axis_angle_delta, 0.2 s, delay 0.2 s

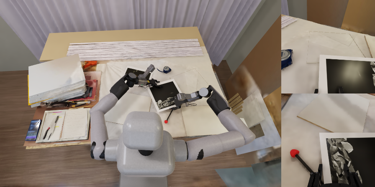R 365 -191 67, -4 77 -63, 97 19 17, 47. L 555 -121 62, 20 -84 -50, -94 -31 16, 48. Camera -149 19 1083, 52 1 -86, 1 -100 -1

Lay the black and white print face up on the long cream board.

right position: -1.3 -1.8 0.0; rotation: -0.04 0.10 -0.99 1.0; gripper: 4.7
left position: -2.0 -2.3 0.3; rotation: -0.32 0.37 -0.87 1.5; gripper: 4.7
